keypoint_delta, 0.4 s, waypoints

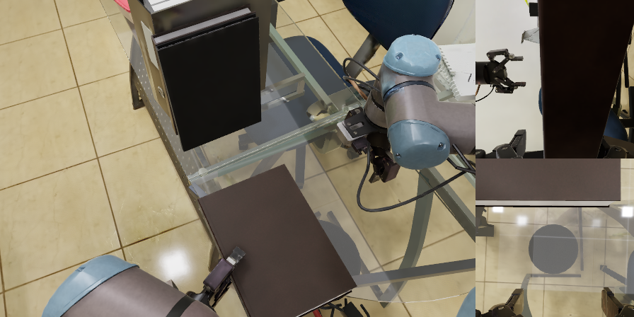R 257 762 450, 0 100 -1, -41 1 91, 87. L -3 841 269, 61 8 79, -8 100 -4, 75. Camera 871, -1 86 52, 100 1 0

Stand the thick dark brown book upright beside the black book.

R500500500502500496498500504 L503490501505434503495567497
